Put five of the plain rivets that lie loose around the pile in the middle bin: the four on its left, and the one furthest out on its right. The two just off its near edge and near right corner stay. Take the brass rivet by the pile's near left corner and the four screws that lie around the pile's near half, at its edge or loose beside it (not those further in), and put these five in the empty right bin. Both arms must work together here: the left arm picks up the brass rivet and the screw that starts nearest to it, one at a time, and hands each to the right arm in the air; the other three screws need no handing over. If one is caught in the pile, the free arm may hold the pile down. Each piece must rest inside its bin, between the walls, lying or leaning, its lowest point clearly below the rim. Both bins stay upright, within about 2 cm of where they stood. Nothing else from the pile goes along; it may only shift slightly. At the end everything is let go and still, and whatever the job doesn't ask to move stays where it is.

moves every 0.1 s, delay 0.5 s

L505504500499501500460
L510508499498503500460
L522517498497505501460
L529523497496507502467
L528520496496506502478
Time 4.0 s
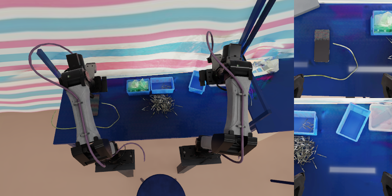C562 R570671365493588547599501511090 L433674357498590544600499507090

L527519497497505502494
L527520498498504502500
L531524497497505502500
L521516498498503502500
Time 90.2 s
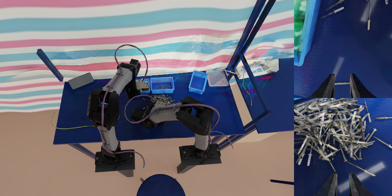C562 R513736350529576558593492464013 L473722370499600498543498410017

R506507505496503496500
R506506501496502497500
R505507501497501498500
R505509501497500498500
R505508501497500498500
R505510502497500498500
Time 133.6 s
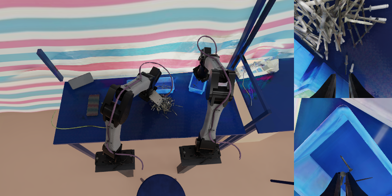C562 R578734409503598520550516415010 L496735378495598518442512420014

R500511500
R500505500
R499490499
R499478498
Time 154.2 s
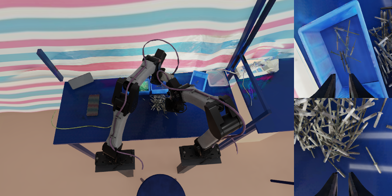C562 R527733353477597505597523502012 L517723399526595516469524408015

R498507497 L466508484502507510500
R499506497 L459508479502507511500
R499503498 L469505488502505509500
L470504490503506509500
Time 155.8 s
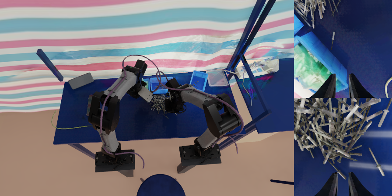C562 R526735353476597502597524503012 L482719374500599514445512417015

L487507496500501504500
L487507495500501504500
L490507497500501503500
L492508498
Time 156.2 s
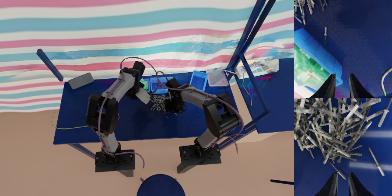C562 R526735352476597502597524503012 L479719372497599515442510419015

L493508499
L494508499
L495508499
L495508500
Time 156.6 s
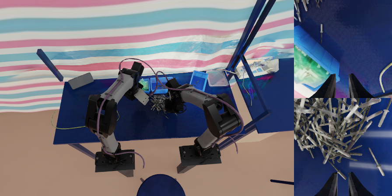C562 R526735352476597502597524503012 L477719371495599516441510420015

L495508500
L495508500
L495508500
L495508500
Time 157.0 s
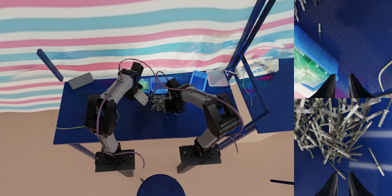C562 R526735352476597502597524503012 L476719371495599516441510420015

L495508500
L496506500
L497504501
L499503501
L499503500
L499503499
L499503499
L499502499
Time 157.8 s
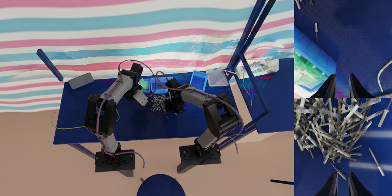C562 R526735352476597502597524503012 L475721371494599516441509420015

L499502499
L499502500
L499502499
L499502499
L500502499
L500502499
L500502499
R500503500 L500502499
R499506499499500499500 L500502499
R499505500 L500502499
R498506501
R497506501500500499500
R497504501
R498505501499500499500
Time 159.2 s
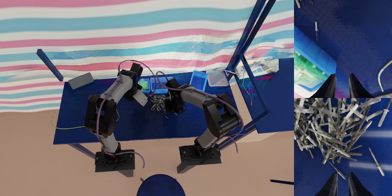C562 R527736352476597502597524503012 L475721371494599516441509420015

R498506502
R498505502
R498504502
R497503502
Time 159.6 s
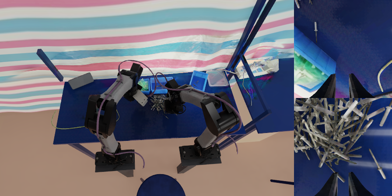C562 R526738352477597500597523503012 L475721371493599516441509420015

R497503502
R497504501
R498503501
R499502501
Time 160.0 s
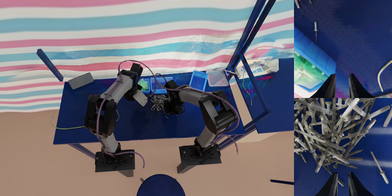C562 R526740352478598499598522503012 L475721371493599516441509420015

hold
hold
hold
hold
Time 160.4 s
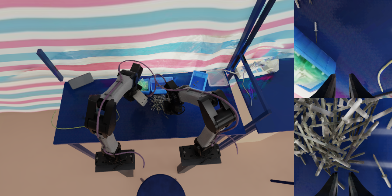C562 R526741352478598499597522504012 L475721371493599516441509420015

R498500501
R497500501
R496500501
R496499502
R496498503
R496498504
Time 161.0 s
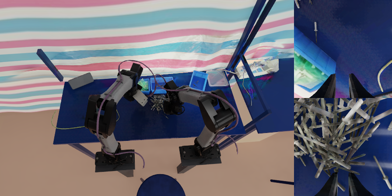C562 R526741352478597499597522504012 L475721371493599516441509420015

R496498505
R497497505
R497496506
R498496506
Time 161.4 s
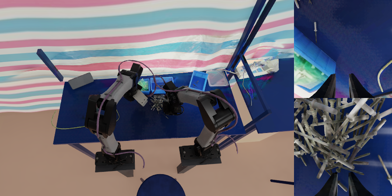C562 R525742351478598498597522503012 L475721371493599515441509420015

R497496506
R497496506
R497496506
R498496506
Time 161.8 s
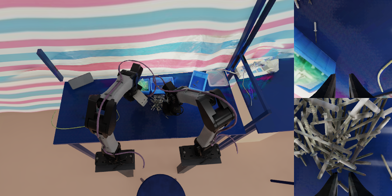C562 R524742351478598498598522503012 L475721371493599515441509420015

R498496506
R498496506
R498496506
R497496506
R498496505
R499498502
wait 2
R500500501499500499500
R501502501
R501504500498500499500
R503506497497500498500
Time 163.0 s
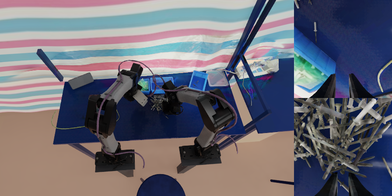C562 R524741352478597499597522503012 L475721371493599515441509420015

R503507497497500498500
R503507497497500498500
R500500500500500500500
hold
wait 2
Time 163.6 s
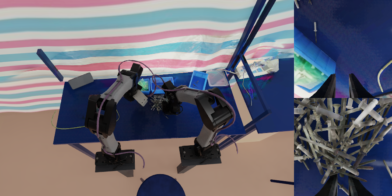C562 R524742352478598498598522503012 L475721371493599515441509420015

R502501500
R504502499
R505502499
R506502499
R505502498499500500487
R505502498499500499487
R505503497
R505504496
R505503497
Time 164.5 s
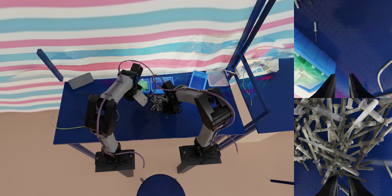C562 R524742352479598497598521503012 L475721371493599515441509420015

R505502497
R505501496496495500496
R506499495494490501496
R506497493488489501496
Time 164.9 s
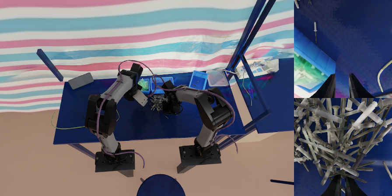C562 R524742352479598497598522502004 L475721371493599515441509420015

R506496490482490502496
R504495487479493502496
R503495483479495503496
R503496480483497502496
R502497479486498502496
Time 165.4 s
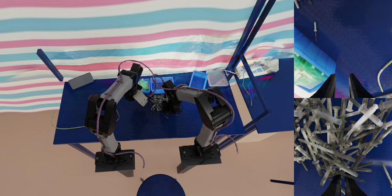C562 R524742353479598495597522506004 L475721371493599515441509420015

R502497478489498502496
R502497480491499501496
R502494483493499501496
R502491485494499501496
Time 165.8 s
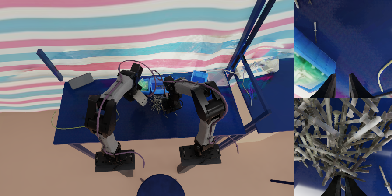C562 R525741353479596480597523508004 L475721371493599515441509420015

R503485487494499501496
R502480489495499501496
R502470492496499501496
R502461495
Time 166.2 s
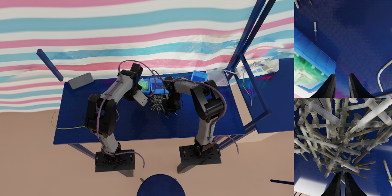C562 R525741351478594475597525507004 L475721371493599515441509420015

R504457496
R506458494497499501496
R508465492496499501496
R509472491496500500496
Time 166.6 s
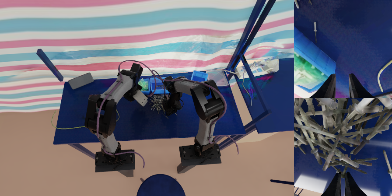C562 R525739349479593471597524506004 L475721371493599515441509420015

R507481490496500500496
R505486491496499501496
R505489492497499501496
R504490494
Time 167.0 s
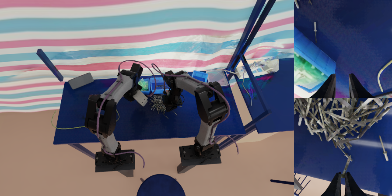C562 R525729351478594473597525508004 L475721371493599515441509420015

R503491494
R503491495
R503491495
R503491495
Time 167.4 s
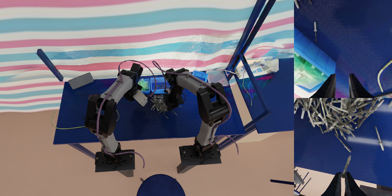C562 R526725351478593471597524507004 L475721371493599515441509420015

R503491495
R503491495
R502492495
R500493497
R499496498
hold
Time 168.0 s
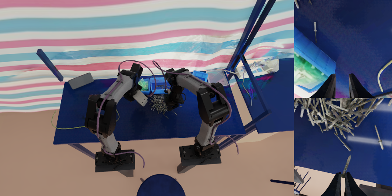C562 R526725350479593470597524507004 L475721371493599515441508420015

hold
hold
hold
hold
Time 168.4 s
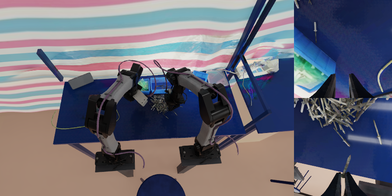C562 R527723349478593470597525507004 L475721371493599515441508420015

R504500504501498500496 L505501502
R508500508501496499496 L510502504501501500500
R518500518503491498496 L522505509501503500500
R528502525504486496496 L535506514503504499500
R526506520502487495496 L531502515504503498500
R529509519501485494496 L528503517505502498500
R531508520502482493496 L526505518505502498500
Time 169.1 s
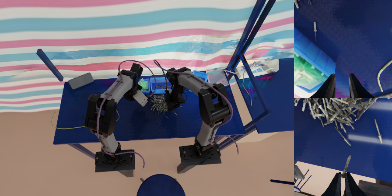C562 R527722350477593470596526508004 L475722371493599515440508420015

R532507523502482494496 L526508520505502498500
R535507526503481493496 L522514519505503497500
R537508526502479493496 L514517518505503497500
R535509524502480493496 L509516518505502497500
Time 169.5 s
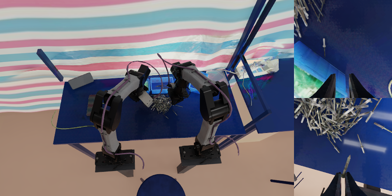C562 R533720358480594474595525518004 L483726372493599514436507424015

R536509525502479493496 L506517513504502498500
R536508525502479493496 L504517509502502498500
R534508525501480493496 L504515506502502499500
R535509526501480493496 L503512505
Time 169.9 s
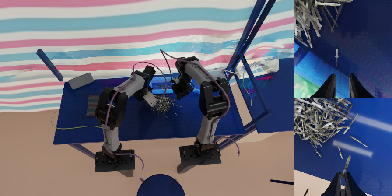C562 R541720367487596477592520533004 L489731376494599516434508426015

R535509526501479493496 L502511504
R533509525501480493496 L502509504
R534509526502480493496 L502506503
R535510527502480493496 L502504502
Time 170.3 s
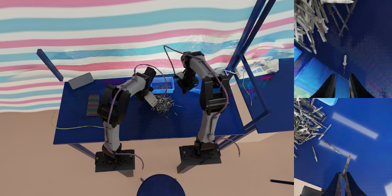C562 R551719376494598482585514550004 L490736379496598519433511427015

R533511527501481494496 L501502502
R534515529502479494496 L501501501
R534519531503477493496
R525518523502482494496
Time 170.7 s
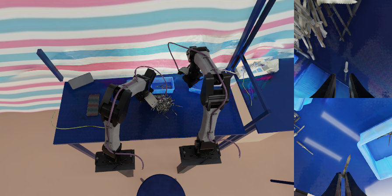C562 R560719386502599487576507565004 L491739379496598520432512428015

R520530518501488495496
R515541515500493497496
R512544512500496497496
R510549506498498497496
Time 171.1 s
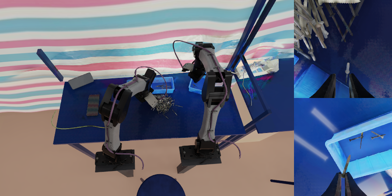C562 R570719394507600493563501578004 L491740380496598520432513428015

R508549503498499498496
R506543503
R506538502
R505529502499500498515
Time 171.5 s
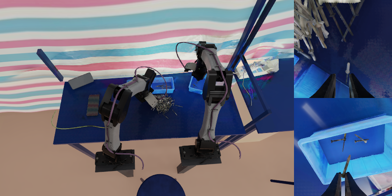C562 R575723399510599497553497585004 L491740380497598521432513428015

R504522501499500498515
R503519500499500498511
R503519498498500498500
R503519496497500498500
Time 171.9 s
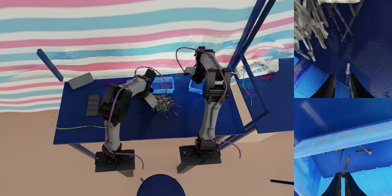C562 R576733400510599497552498585004 L491740380496598520432513428015

R503517496497500498500
R503512496497500498500
R502506496497500498500
R502491496497501498500
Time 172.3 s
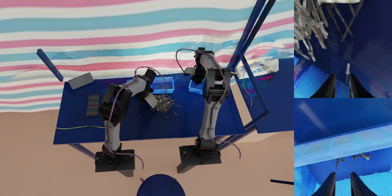C562 R576735401510599499552496585017 L491740380496598520432513428015

R501479497497501498500
R501476498498501498500
R500476497498501498500
R500479494497500498500
R500478495498500498500
R500480496
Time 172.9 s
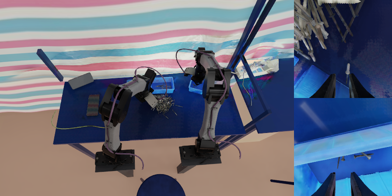C562 R576733401510599498552497586017 L491740380497598520432513428015

R500484495
R500486496
R501489498
R501489499
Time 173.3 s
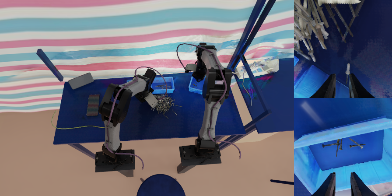C562 R576726402510599497552497586017 L491740380497598520432513428015

R501489499
R501488499
R501488500
R501490500
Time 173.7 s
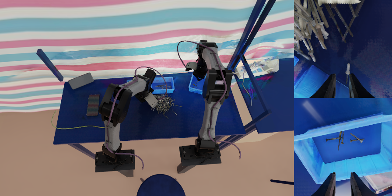C562 R576722401510599496552498586017 L491740380497598520432513428015

R501494500
R501497499
R501497500
R501497500
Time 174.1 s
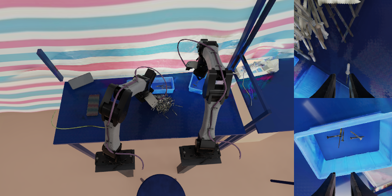C562 R576719401510599495552499586017 L491740380497598520432513428015

R501497500
R501497501
R501497501
R501497501
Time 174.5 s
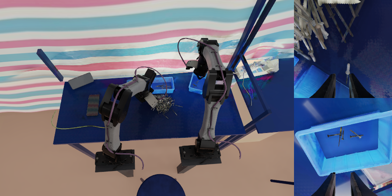C562 R576718401510599495552499586017 L491740380497598520432513428015

R501497501
R501497501
R501497501
R501497501
R501497501
R500497501
R500497501
R500497501
R500497501
R500497501
R500498501
R500498501
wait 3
L498503500499504501500
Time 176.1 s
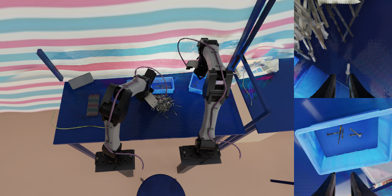C562 R577717401511599495552498586017 L491740380497598520432513428015

L496505500499507502500
L496505500499507502500
L496506500499505502500
L496507501498503501500
L497507501
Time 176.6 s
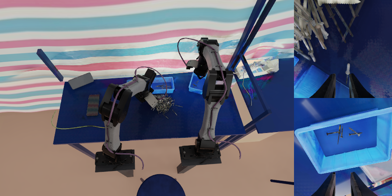C562 R577717401512599496552497585017 L491740380497598520432513428015

L496507500498500501500
L497506500
L497506500499500501500
L497507500498500501500
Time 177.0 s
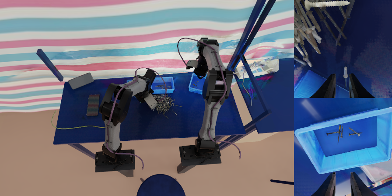C562 R577717401512599496552497585017 L491742379496598519427510432015

L500500500500500500500
hold
L500499500
L500498500
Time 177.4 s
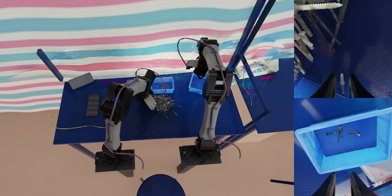C562 R577717401512599496552497585017 L490744379495598517427508433015

L500497500
L500496499
L499495499
L499494499
L499494499
L500494499
L499495499499500500484
L499497498499500501484
L499497498
L499498498
L499497499
L499497499
L498497499
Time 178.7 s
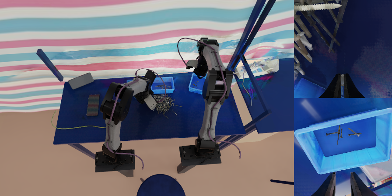C562 R577717401512599496552497585017 L490744378495599516427508432002

L497497498500500500499
L496493497
L496490497
L496481496
L496472495
L494461492
L494452491
L496448495503500499499
L497450497
L498459499
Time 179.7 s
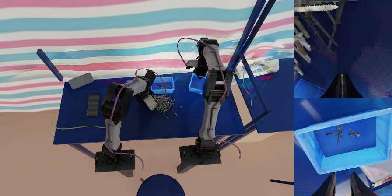C562 R577717401512599496552497585017 L490744378494599515427506432001

L498467498
L497476497
L498480498
L499482500
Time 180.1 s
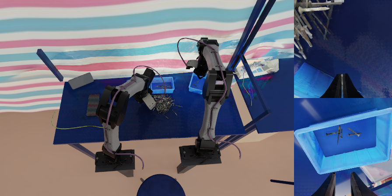C562 R577717401512599496552497585017 L489734375494599515427506432002

L500482502503500498499
L500482503504500498499
L500482503504500498499
L500482503504500498499
